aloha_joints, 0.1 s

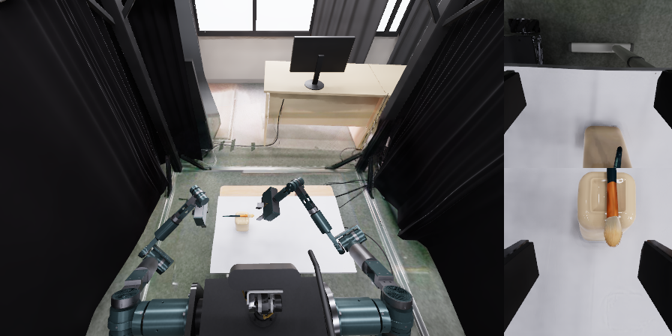R joints -44 87 56 -75 53 94 -50, 502 -19 227, -1 50 -87, 100 1 0, 61. L joints -125 -79 134 -97 -34 114 -141, 494 283 183, 0 0 -100, 100 1 0, 80. Camera -77 34 1317, 64 -1 -77, -1 -100 1
[-2.180, -1.386, 2.339, -1.702, -0.588, 1.995, -2.454, 1.00, -0.760, 1.518, 0.977, -1.302, 0.917, 1.641, -0.875, 0.76]

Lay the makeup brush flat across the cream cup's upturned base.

done
